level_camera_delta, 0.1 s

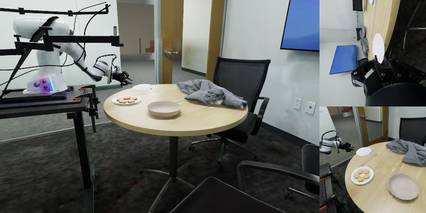R -247 380 1674, 87 25 -43, -23 97 11, 30. Camera 415, 0 34 94, 100 0 0

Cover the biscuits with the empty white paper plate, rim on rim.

R500503499500499500499
